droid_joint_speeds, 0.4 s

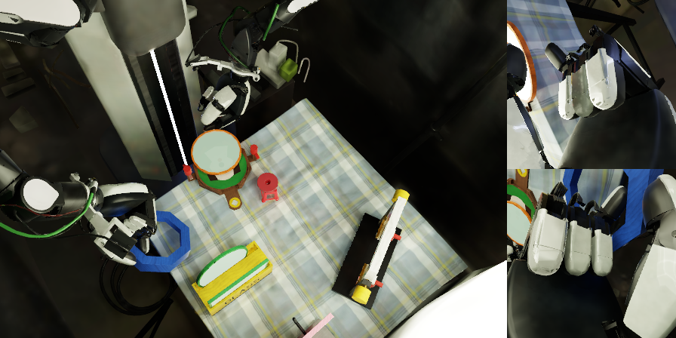R joints -43 -22 43 -105 47 -62, 326 -286 98, 36 -39 -85, 23 -85 48, 17, tips 45 93 66, 46 50 71, 24 75 6, 38 73 -9, 50 73 -26. L joints 79 -70 22 -70 -41 -9, 129 4 12, 67 -74 -5, -7 1 -100, 22, tips 38 -96 71, 39 -47 73, 23 -73 11, 38 -72 -3, 48 -73 -18. Camera 631 -245 924, -34 26 -90, 61 79 0

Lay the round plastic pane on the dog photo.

[0.00, 0.00, 0.00, 0.00, 0.00, 0.00, 1.00, 0.000, 0.000, 0.000, 0.000, 0.000, 0.000, 0.000, 0.000, 0.000, 0.000, 0.000, 0.000, 0.000, 0.000, 0.000, -0.08, 0.24, -0.18, -0.10, 0.08, 0.05, 0.70, 0.000, 0.000, 0.000, 0.000, 0.000, 0.000, 0.000, 0.000, 0.000, 0.000, 0.000, 0.000, 0.000, 0.000, 0.000]
